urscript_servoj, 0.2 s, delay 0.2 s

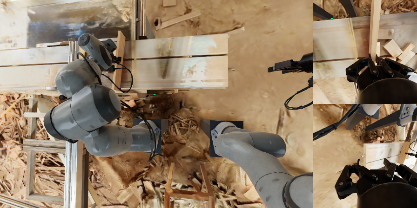R joints 4 -23 -39 -142 9 107 -35, 330 -408 378, -1 47 -88, 0 88 47, 88. L joints 2 11 21 -137 -7 146 34, 462 458 212, -1 0 -100, 10 100 0, 18. Camera 152 6 1148, 3 18 -98, 1 -98 -18
servoj([0.0616, -0.4085, -0.6864, -2.4806, 0.1538, 1.8750, -0.6024]) # right
rq_move(0) # right
servoj([0.0342, 0.1953, 0.3615, -2.3879, -0.1170, 2.5557, 0.6006]) # left
rq_move(203) # left

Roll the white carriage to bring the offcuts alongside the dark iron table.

rq_move(1) # right
servoj([0.0151, 0.1031, 0.3760, -2.4158, -0.0624, 2.4980, 0.4798]) # left
rq_move(255) # left
